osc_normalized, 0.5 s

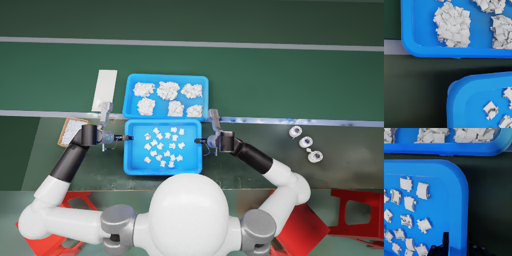R 394 -36 141, 26 41 -87, 12 -91 -40, 25. L 392 328 143, 25 -32 -92, -2 -95 32, 24. Camera 75 -13 1246, 33 1 -94, 4 -100 0

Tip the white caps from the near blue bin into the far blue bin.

[0.678, 0.018, 0.372, 0.018, -0.389, -0.020, 1.00, 0.699, 0.016, 0.387, 0.020, -0.378, -0.028, 1.00]
